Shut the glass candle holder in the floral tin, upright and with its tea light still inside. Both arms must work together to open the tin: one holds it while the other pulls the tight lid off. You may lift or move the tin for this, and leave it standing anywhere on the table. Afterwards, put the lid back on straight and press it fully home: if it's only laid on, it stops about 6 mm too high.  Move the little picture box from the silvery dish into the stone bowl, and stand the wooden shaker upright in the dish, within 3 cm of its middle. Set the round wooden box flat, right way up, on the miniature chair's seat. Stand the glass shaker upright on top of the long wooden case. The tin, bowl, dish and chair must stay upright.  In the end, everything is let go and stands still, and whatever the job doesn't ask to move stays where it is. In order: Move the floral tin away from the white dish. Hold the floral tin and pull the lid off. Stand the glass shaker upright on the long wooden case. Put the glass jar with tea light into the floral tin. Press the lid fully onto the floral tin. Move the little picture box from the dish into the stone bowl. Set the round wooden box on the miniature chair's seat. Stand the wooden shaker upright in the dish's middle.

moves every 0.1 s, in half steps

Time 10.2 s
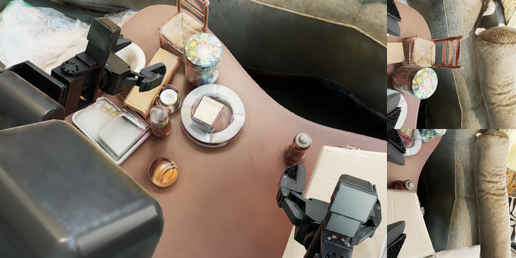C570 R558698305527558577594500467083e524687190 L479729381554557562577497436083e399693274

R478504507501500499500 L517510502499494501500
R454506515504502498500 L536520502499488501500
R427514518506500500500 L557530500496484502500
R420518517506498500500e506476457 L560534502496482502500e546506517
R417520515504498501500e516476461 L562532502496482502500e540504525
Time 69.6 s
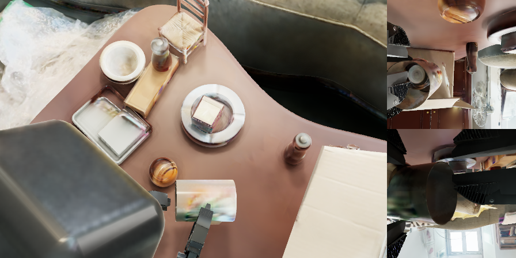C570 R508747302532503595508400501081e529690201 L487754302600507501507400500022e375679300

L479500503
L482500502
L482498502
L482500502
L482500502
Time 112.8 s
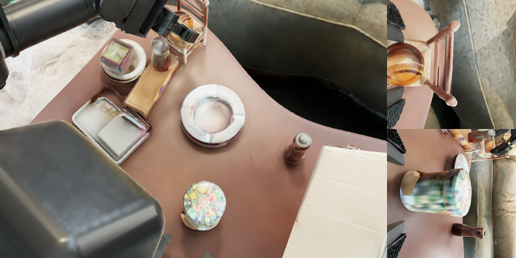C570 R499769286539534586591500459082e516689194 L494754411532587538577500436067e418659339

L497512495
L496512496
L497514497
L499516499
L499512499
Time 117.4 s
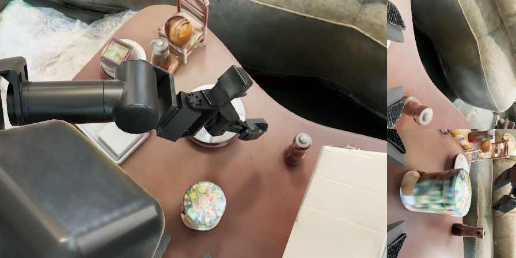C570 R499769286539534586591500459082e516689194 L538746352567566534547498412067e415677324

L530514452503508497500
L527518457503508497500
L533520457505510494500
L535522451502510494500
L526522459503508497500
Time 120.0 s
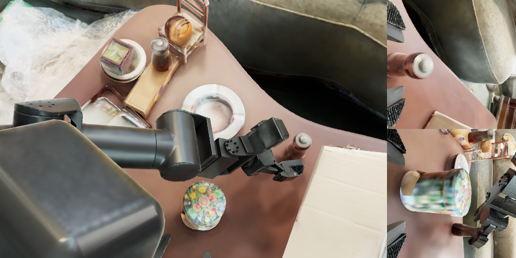C570 R499769286539534586591500459082e516689194 L560763336575559528535499406067e438682310

L512508505
L512508505
L513508506
L513506506
L510504506
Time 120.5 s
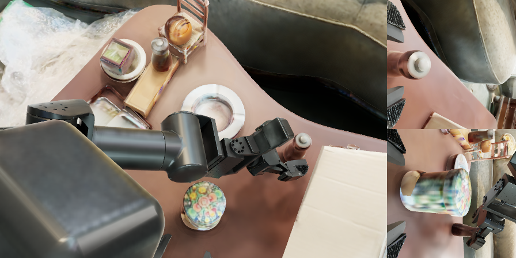C570 R499769286539534586591500459082e516689194 L563765336576559528536498407067e443680309

L504502504503502500460
L503500503504502498460
L501500501503500500463
L500502500501500501480
L500502503501500501485
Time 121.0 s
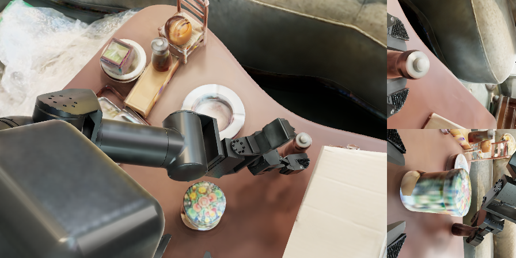C570 R499769286539534586591500459082e516689194 L564765337576559528535500406040e445678311

L499502501500500500485
L499502501500500500485
hold
hold
hold
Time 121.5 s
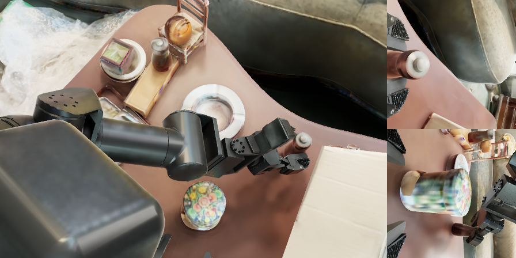C570 R499769286539534586591500459082e516689194 L564765337576558528535500406040e444678312

hold
L499478501
L495456503
L474436517
L453428528
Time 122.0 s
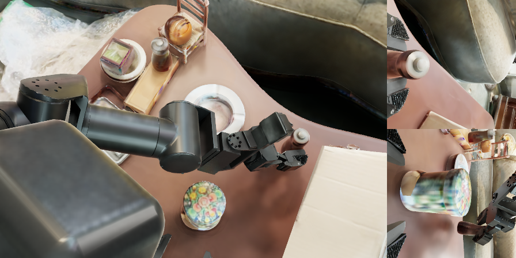C570 R499769286539534586591500459082e516689194 L559757338576559528535500406040e437676318

L439448539
L438466536
L441476530
L440480532
L441480533
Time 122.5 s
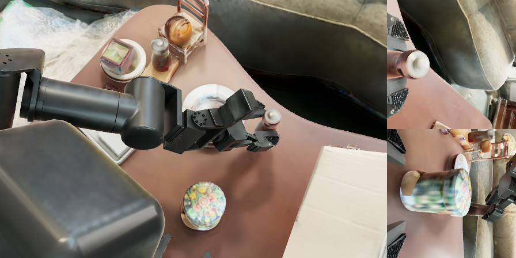C570 R499769286539534586591500459082e516689194 L543751346576559528535500406040e419673328

L441482533
L441484533e437492508
L441484533e438492504
L440488532
L439498529
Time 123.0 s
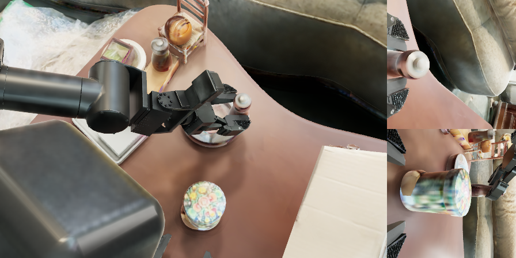C570 R499769286539534586591500459082e516689194 L528749355576559528535500406040e404670330

L449500527
L456502522
L467500516
L478500510
L485504508
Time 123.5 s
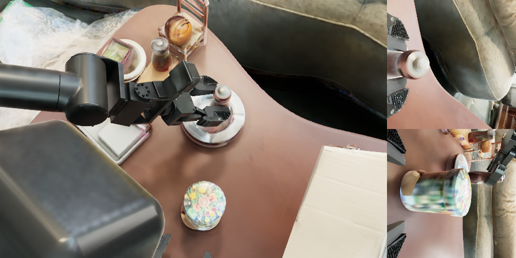C570 R499769286539534586591500459082e516689194 L519750360576559528535500406040e397668331

L488506505
L488508505
L489508503
L492508503
L490508505
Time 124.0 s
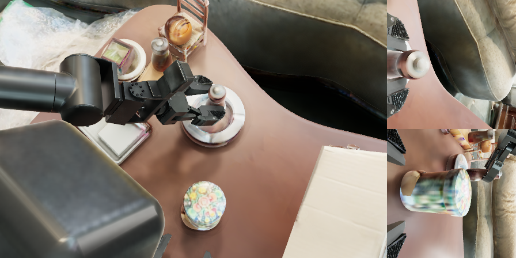C570 R499769286539534586591500459082e516689194 L516752361576559528535500406040e396668330

L489508506
L495504503
hold
L501496499
L503496497
L501496499
L501496499
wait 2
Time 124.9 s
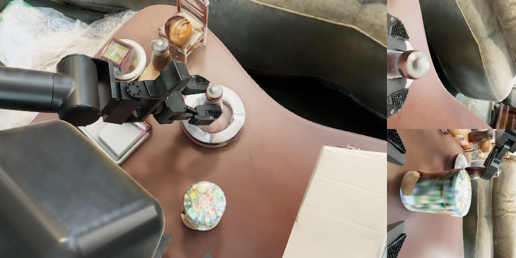C570 R499769286539534586591500459082e516689194 L514753362576559528535500406040e395668330

hold
L500516500
L500528500
L499530499
L500524497
L501520499
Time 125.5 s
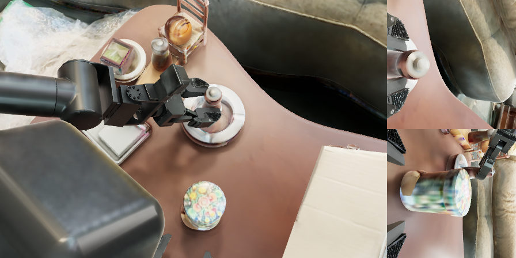C570 R499769286539534586591500459082e516689194 L514758362576558528535500406040e397670329

L500518500
L501516499
L501516499
L501516499
L501516499
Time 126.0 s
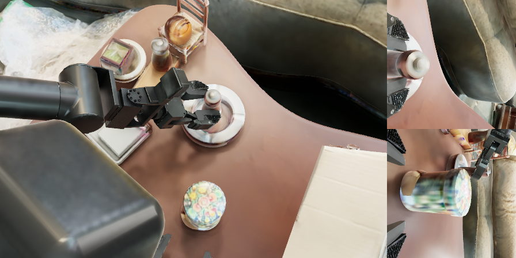C570 R499769286539534586591500459082e516689194 L514762362576558528535500406040e399672327

L501510499
L501504499
L501500499500500500518
L501500499500500500518
L501500499500500500515
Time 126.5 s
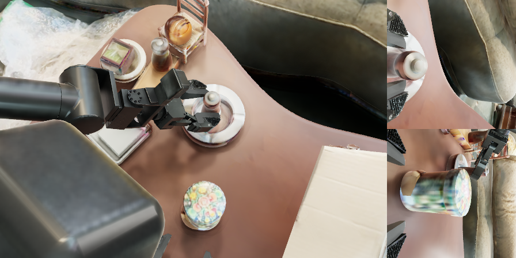C570 R499769286539534586591500459082e516689194 L514763362576559528535500406053e399672327

L501500499500500500507
hold
hold
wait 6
L484482494
L470464489
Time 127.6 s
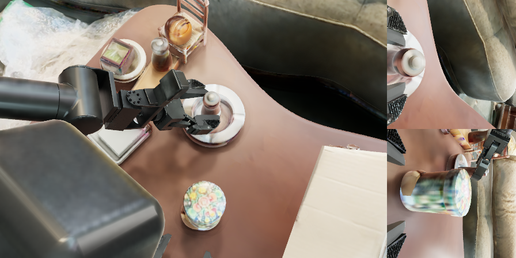C570 R499769286539534586591500459082e516689194 L513760361576558528535500406057e396671327

L452450487
L447442485
L445432483
L445428483
L452436487
